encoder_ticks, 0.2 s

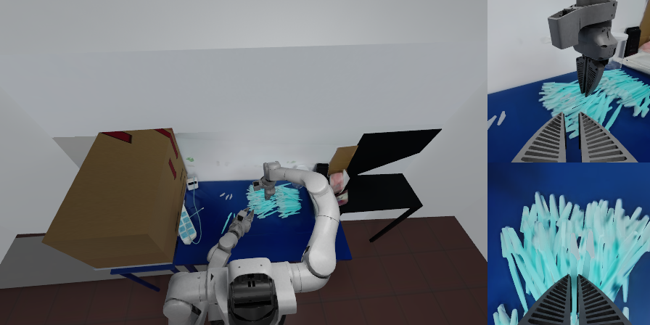R joints 28 -28 -126 -80 38 -34 53, 557 -169 27, 0 0 -100, 100 9 0, 8. L joints 94 11 30 -145 3 59 0, 443 -49 100, 75 -43 -50, -49 -87 0, 20. Camera -129 22 1303, 61 -4 -79, -8 -100 -1
2370,1727,611,1138,2475,1660,2647,8,3115,2169,2389,401,2088,2719,2049,20

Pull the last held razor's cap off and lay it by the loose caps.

2376,1724,612,1133,2476,1657,2651,3,3115,2169,2389,401,2088,2719,2049,22
